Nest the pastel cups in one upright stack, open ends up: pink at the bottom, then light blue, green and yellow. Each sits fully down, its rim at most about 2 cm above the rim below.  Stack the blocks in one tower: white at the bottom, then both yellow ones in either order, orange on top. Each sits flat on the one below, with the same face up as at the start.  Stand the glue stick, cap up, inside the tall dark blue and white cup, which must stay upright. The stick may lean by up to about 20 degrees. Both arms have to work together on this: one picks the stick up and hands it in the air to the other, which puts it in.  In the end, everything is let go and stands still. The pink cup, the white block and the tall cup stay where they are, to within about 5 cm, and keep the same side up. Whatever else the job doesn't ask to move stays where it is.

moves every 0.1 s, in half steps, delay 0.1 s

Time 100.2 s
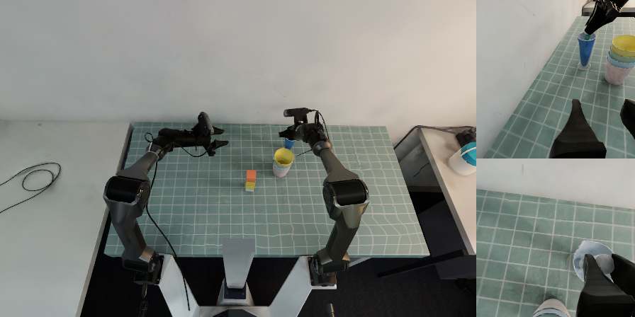C560 R558721404495584555599498513018 L492707391582546534534510406045

R498532501
R499532502
R499524502
R498518499
R498514499
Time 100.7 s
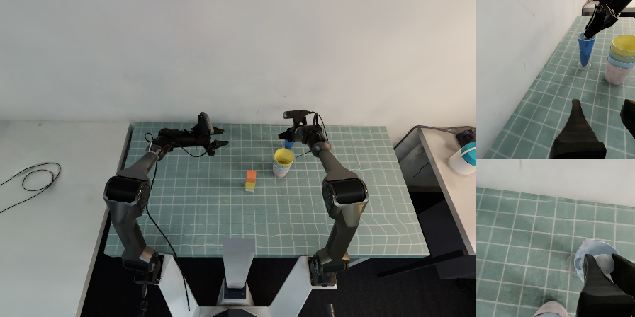C560 R558723405495584555599498513018 L492707391582546534534510406045

R498514499
R498514499
R500512500
R500508500
R500504500
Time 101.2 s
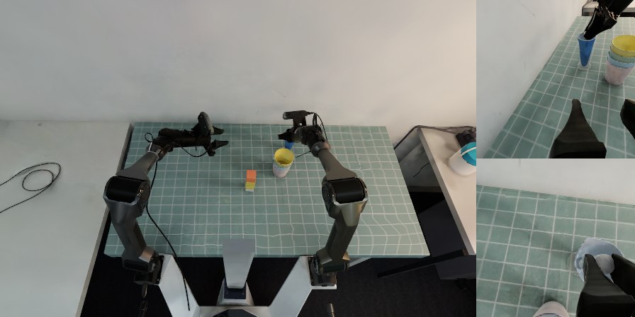C560 R557725404495584554599498513018 L492707391582546534534510406045

hold
hold
hold
R500500500500500500514
R500498500500500500508
R499482496
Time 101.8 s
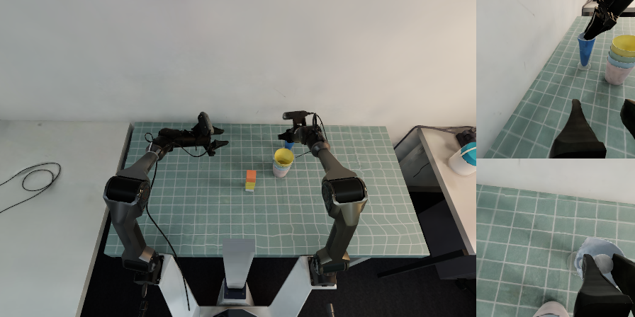C560 R557725404495584554599498513024 L492707391582546534534510406045

R500466492
R502446469
R501424451
R504428441
R506452440
